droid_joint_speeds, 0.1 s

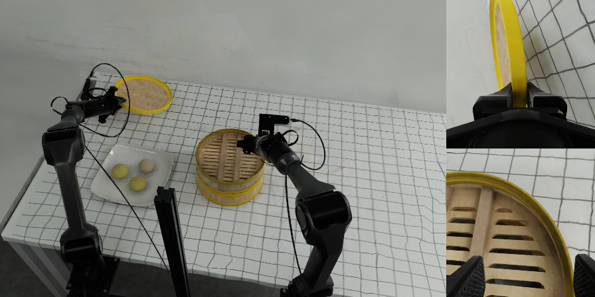R joints 27 92 -66 -14 27 31, 401 -111 182, 63 22 -74, 19 -97 -12, 52. L joints 22 131 -96 -81 39 24, 584 406 94, 80 -32 -50, -39 36 -85, 14. Camera -411 -153 1137, 63 11 -77, 18 -98 0

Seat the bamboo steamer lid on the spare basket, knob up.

[0.16, 0.14, -0.09, 0.39, -1.06, 0.35, 0.48, -0.22, -0.53, 0.41, -0.15, 0.15, -1.37, 1.00]
